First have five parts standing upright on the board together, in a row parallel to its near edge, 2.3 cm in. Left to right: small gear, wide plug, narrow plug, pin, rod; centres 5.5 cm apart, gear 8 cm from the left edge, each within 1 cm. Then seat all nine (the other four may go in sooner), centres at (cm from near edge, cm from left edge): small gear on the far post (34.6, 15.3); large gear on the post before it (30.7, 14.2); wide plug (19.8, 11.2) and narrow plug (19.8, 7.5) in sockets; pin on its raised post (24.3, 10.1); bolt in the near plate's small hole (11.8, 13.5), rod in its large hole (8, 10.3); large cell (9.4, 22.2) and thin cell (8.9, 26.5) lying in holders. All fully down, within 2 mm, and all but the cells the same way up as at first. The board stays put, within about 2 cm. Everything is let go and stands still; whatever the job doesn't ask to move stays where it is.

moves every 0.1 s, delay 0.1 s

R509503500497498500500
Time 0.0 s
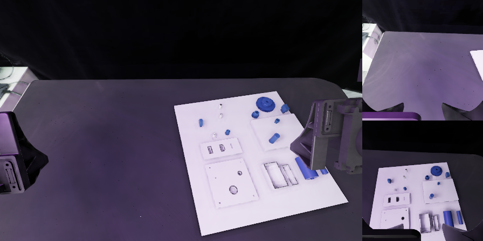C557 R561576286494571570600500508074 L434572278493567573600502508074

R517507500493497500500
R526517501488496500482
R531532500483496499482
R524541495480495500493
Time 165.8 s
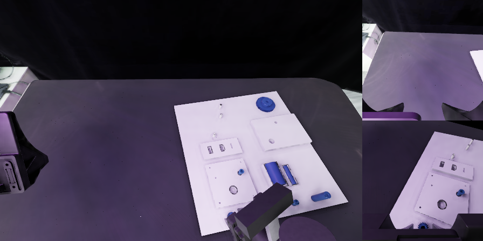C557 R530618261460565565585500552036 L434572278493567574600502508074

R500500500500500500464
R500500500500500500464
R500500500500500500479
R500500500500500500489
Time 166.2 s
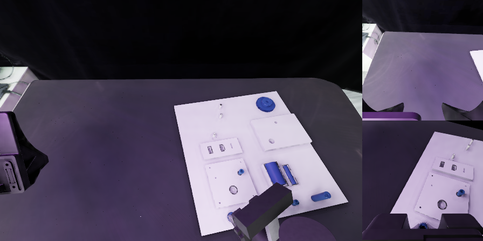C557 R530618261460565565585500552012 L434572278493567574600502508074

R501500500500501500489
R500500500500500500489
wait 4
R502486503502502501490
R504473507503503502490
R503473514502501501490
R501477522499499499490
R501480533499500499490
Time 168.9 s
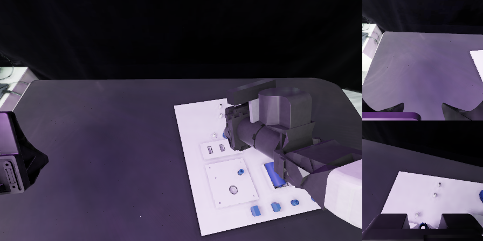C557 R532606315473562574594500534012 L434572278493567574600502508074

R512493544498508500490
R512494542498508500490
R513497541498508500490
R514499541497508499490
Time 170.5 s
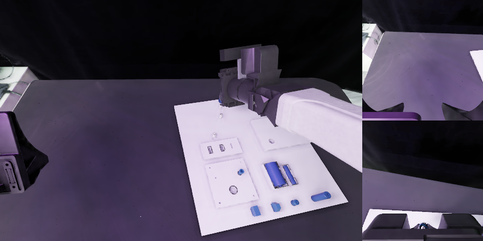C557 R533609344481561577597500523012 L434572278493567574600502508074

R499506500
R500507500
R501507500
R502507500
R503507500
R503507500
R502507500
R502507500
R503507500
R503507500
R502507500
R502507500
R502507500
R502507500
R509508501
R514509502499503499490
R513507501
R512507501
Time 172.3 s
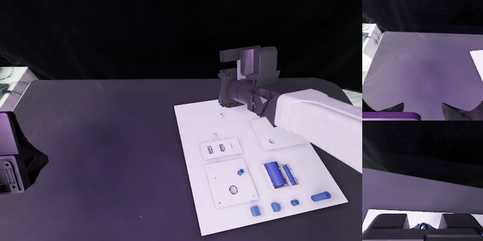C557 R534610344482561577597501523012 L434572278493567574600502508074

R511507501
R511507501
R510507501
R507507500499501500490
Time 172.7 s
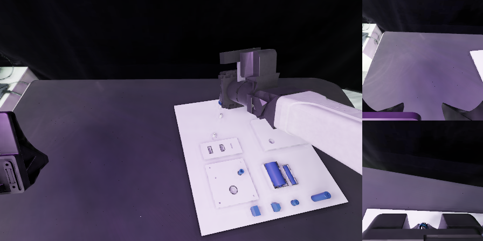C557 R534611344482561577597500523012 L434572278493567574600502508074

R504507500
R501506500499500500490
R499506499
R500502499500500500490
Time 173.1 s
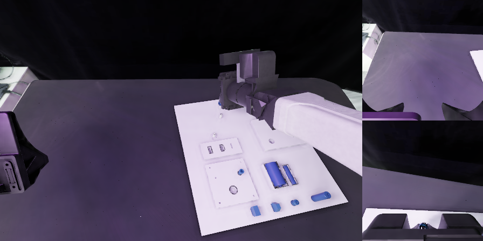C557 R534612344482561577597501523012 L434572278493567574600502508074

R500497500
R502497500
R502496501
R502496501
R502496501
R502496501
R502496501
R501496501
R501496500
R501496500
R501497500
R500496500
R500497500
R500496500
R501499500501499499490
R502501500501498497490
R502503500500498497490
R502505500500498498490
R502508499499498498490
R501510499499498498490
R500510500499498498490
R500511501499498498490
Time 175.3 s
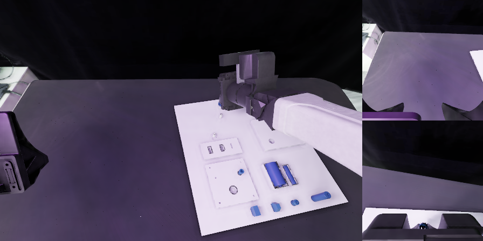C557 R534613343482562577597500523012 L434572278493567574600502508074

R500510502
R500508503
R500509502
R500511501500498498490
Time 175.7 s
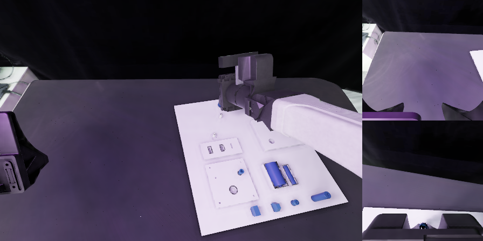C557 R534614344482562576597500523012 L434572278493567574600502508074

R501513500499498498490
R501514500498498498490
R501515499498498498490
R501515499498498498490
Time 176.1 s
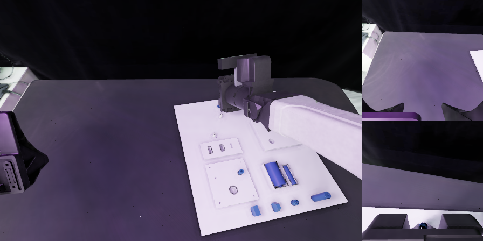C557 R534616344482563576597500523012 L434572278493567574600502508074

R501512498498498498490
R501510498499498498490
R501509498499498498490
R501508498499498498490
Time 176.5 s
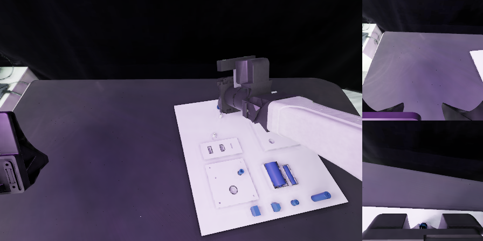C557 R534617344482563576597500523012 L434572278493567574600502508074

R501508498499498498490
R501508498499498498490
R501508498499498498490
R501508498499498498490
R501508498499498498490
R500507498
R500505498
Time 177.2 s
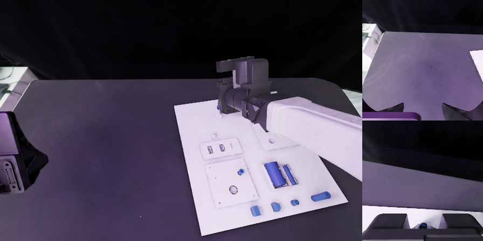C557 R534618344482563576597499524012 L434572278493567574600502508074

R500505498
R500505498
R500505498
R500505498
R500505498
R500505498
R500505498
R500505498
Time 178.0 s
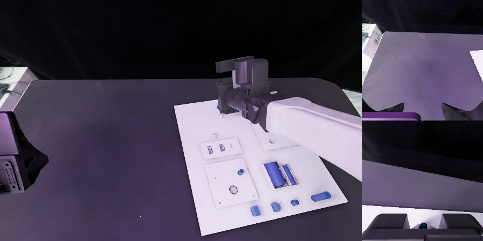C557 R534618344482563576597498524012 L434572278493567574600502508074

R501505498
R500499499
R500494500501500500490
R500494500501500500517
R500494500501500500517
R500494500501500501517
R500492501
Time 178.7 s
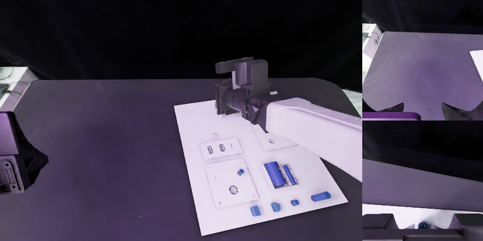C557 R534619344482564575597498525030 L434572278493567574600502508074

R499491502
R500490503
R500465505505501501500
R499439507508501502500
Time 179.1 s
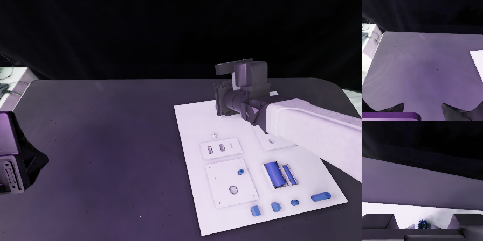C557 R534619343482564575597498525030 L434572278493567574600502508074

R509432507507503502500
R519424509508504502500
R518427511509504503512
R530435510509507503512
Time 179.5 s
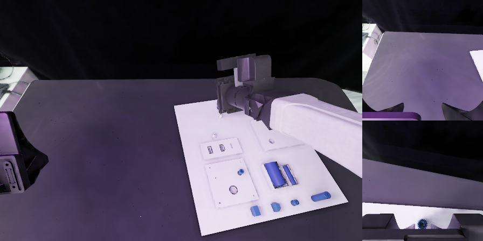C557 R537613344483563575597498523035 L434572278493567574600502508074

R539445506506509502506
R539452503505509502500
R543453503505510502514
R544452504506510502514
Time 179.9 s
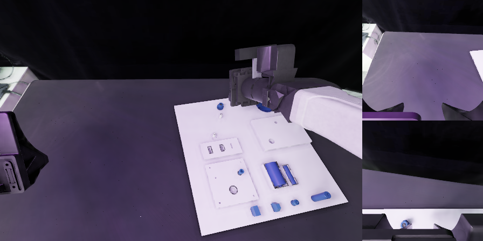C557 R548610345489564576599498516048 L434572278493567574600502508074

R546451504506511502506
R544463504505510502500
R540473504503510502500
R536482505502509502500
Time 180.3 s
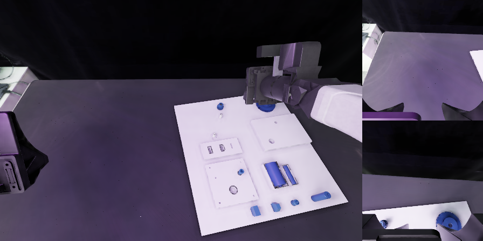C557 R561609345497564576600498506054 L434572278493567574600502508074

R534491505500509502500
R536491509502509502500
R537491511504510503500
R530487511505508503500
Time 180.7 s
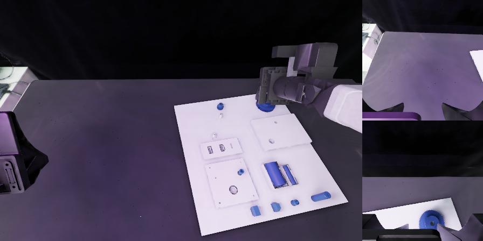C557 R572612345502566575600498499054 L434572278493567574600502508074

R519487510505506502500
R508489509505504502500
R503493508505503502500
R502495507504503502500
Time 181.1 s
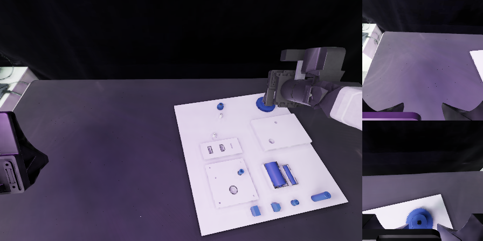C557 R576614345504566575600498496054 L434572278493567574600502508074

R502497505503503502500
R502497504503503502500
R502495504503503502500
R502492504503503502500
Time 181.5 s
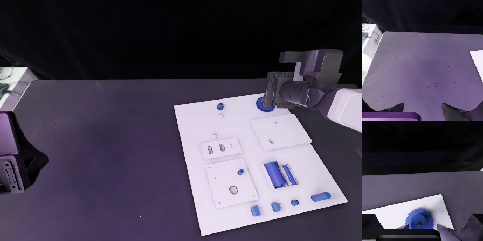C557 R576616345504567574600498496054 L434572278493567574600502508074

R499490506504502502500
R496490506504502502500
R493490506504501502500
R492490506504501502500
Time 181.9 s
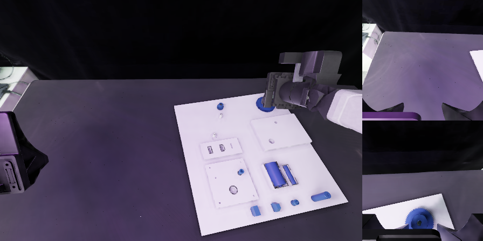C557 R576616345504566575600498496054 L434572278493567574600502508074

R493490506503501502500
R494489506503501502500
R496489505503502502500
R497489505503502502500
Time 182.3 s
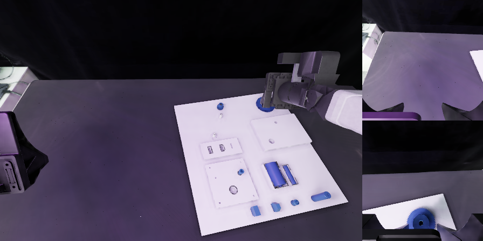C557 R575616345504567575600498497054 L434572278493567574600502508074

R497489505503502502500
R497489505503502502500
R497489505503502502500
R497489505503502502500
R498489505503502502500
R499489505503501501500
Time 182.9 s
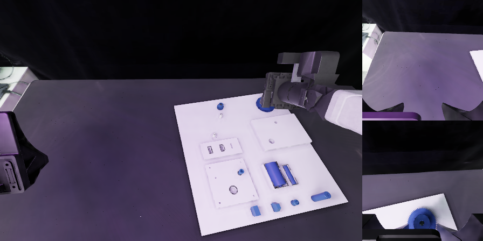C557 R574616345503567575600500496054 L434572278493567574600502508074

R500489505503501500500
R500489505503501500500
R501489505503500500500
R501490507502500500500
R501491508501500500500
R501495509
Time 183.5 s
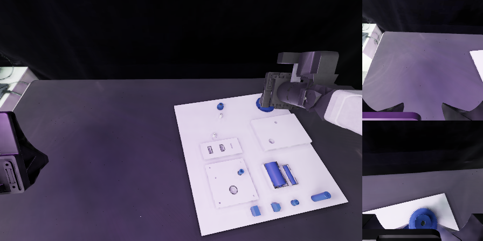C557 R574616345503566575600500495054 L434572278493567574600502508074

R501499509499500500500
R501498510501500500500
R501495512503500500500
R501492509503500500500
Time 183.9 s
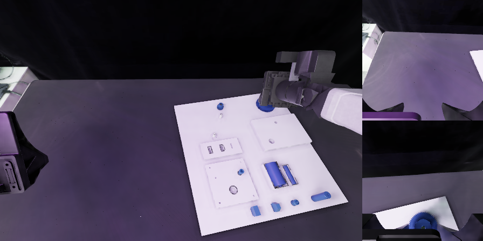C557 R574618347503567575600500495054 L434572278493567574600502508074

R501489509504500500500
R501488510504500500500
R501490508503500500500
R501493506
R501495505502500500500
R501498503501500500500
R501500501
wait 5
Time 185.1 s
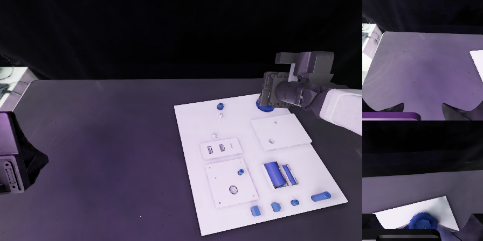C557 R574618348503566575600500495054 L434572278493567574600502508074

hold
hold
hold
R500500500499500500460
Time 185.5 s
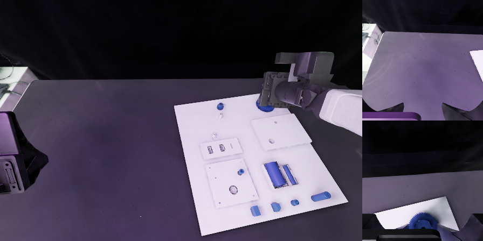C557 R574618348503566575600500495054 L434572278493567574600502508074

R500500500499500500460
R500500500499500500460
R500500500499500500471
R500500500499500500471
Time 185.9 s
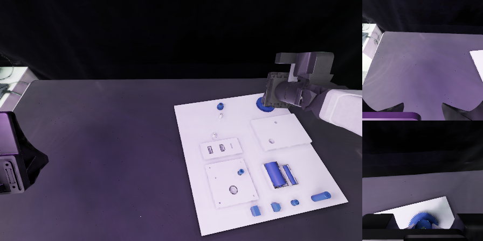C557 R574618348503566575600500495030 L434572278493567574600502508074

R500500500499500500471
hold
hold
hold
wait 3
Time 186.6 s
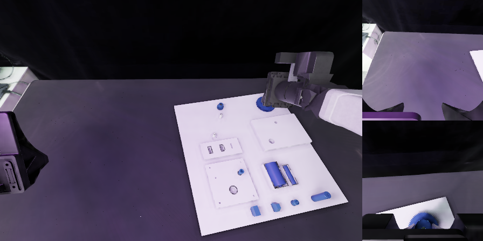C557 R574618348503566575600500495030 L434572278493567574600502508074

hold
R500486500501500500490
R500472501503500500490
R500458502505500500490
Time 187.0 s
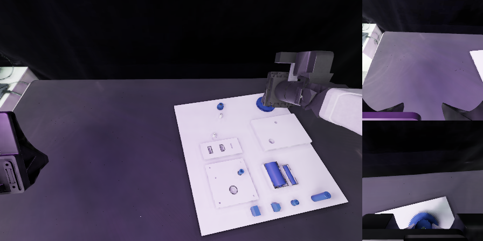C557 R574618347503567574600500495030 L434572278493567574600502508074

R500445504508500499490
R487446498508497501490
R475449492507493502490
R462449491509491502490
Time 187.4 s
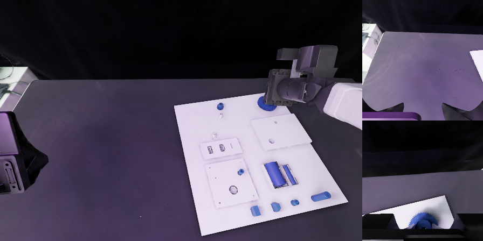C557 R573612346503568574600500496030 L434572278493567574600502508074

R454454490510489502490
R454463488509489502490
R455469487509489502490
R457471487509490501490
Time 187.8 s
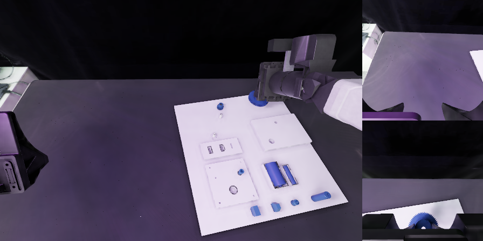C557 R559606343495566575600501506030 L434572278493567574600502508074

R456469488510490501490
R454466490511490502490
R454465491512490502490
R458467492512490503490
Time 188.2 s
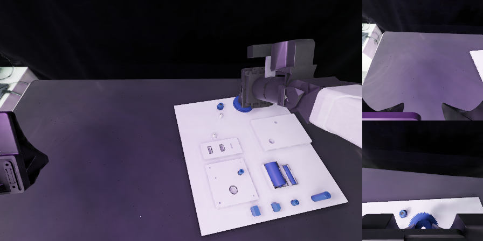C557 R545605337487566574599501517030 L434572278493567574600502508074

R463472492512492502490
R467476493512494501490
R478487497509497501490
R489492501508499501490
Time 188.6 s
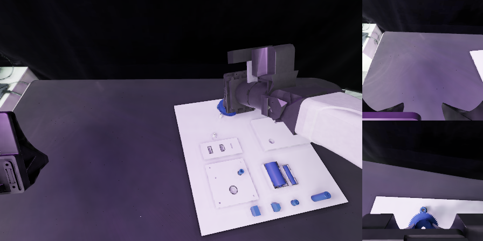C557 R533606333480565573597501525030 L434572278493567574600502508074

R498494505507501501490
R503499505506502501490
R503502505505502500490
R503505504504501500490
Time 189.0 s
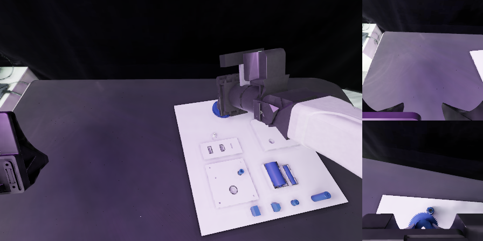C557 R532606333479564574596501526030 L434572278493567574600502508074

R503507504504501500490
R503509503503501500490
R503510503503501500490
R503510503503501500490
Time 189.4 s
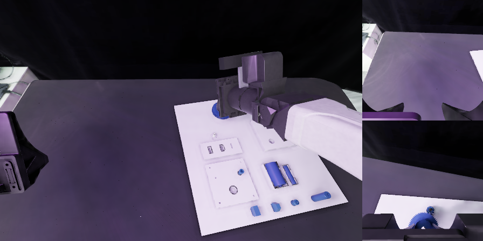C557 R532608333479565573596501526030 L434572278493567574600502508074

R503507503503501500490
R503503503504501500490
R503500504504501500490
R503498504505501500490
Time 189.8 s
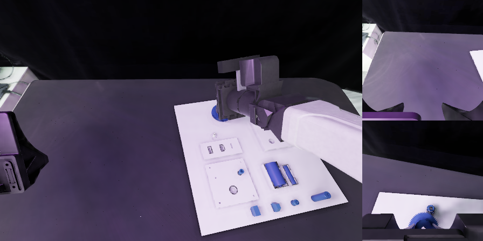C557 R532610333479566573596501526030 L434572278493567574600502508074

R503499504504501500490
R503499504504501500490
R503499504504501500490
R503498504505501500490
R503498504505501500490
R503498503504501500490
R503497503504501500490
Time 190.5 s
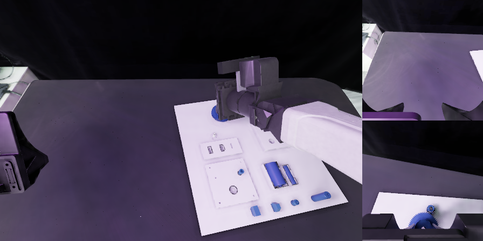C557 R532611333479565573596501526030 L434572278493567574600502508074

R503496504504501500490
R503497503504501500490
R503497503504501500490
R506495505502501501490
R509493507501501502490
R509494507
R509494506500501502490
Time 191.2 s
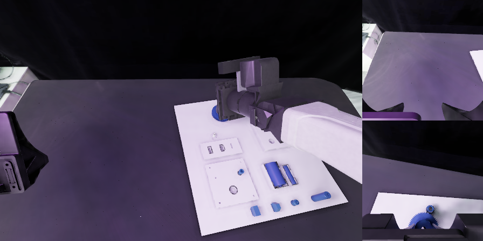C557 R533611334480565573597501525030 L434572278493567574600502508074

R505490508502500502490
R500486511505500503490
R498489508505499502490
R498492506504499501490
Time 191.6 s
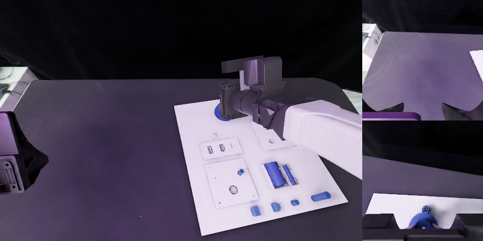C557 R535612334481566573597501524030 L434572278493567574600502508074

R497494504503500501490
R496497502
R496499501502500500490
R497499501
R497499501
R497499501
R497498501
R497498501
R497498501
R497498501
R497499501
R498499501
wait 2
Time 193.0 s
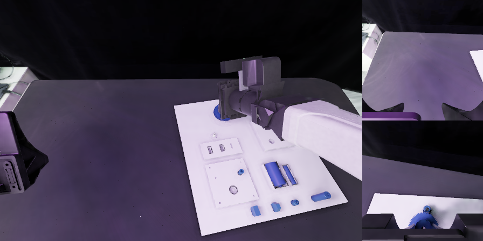C557 R534612334481565573597501525030 L434572278493567574600502508074

hold
R499496501
R497493501500500500490
R497493501
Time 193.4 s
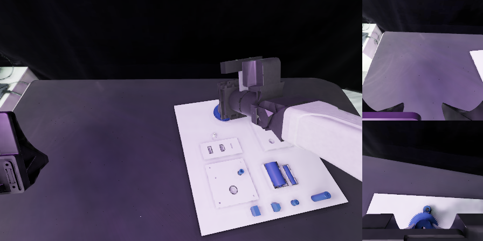C557 R534612334481565573597501524030 L434572278493567574600502508074

R496493501
R497493501
R499493501
R499495501
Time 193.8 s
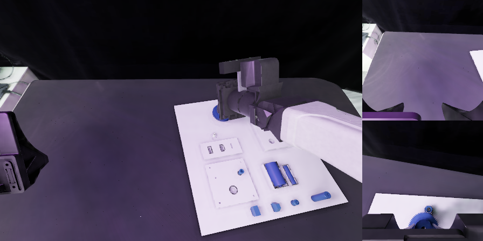C557 R533612334480565573597501525030 L434572278493567574600502508074

R500498500
R500499500
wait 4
R500502500
R500505500499499500490
R500508499
R500510499498499499490
R500510500
R500508501
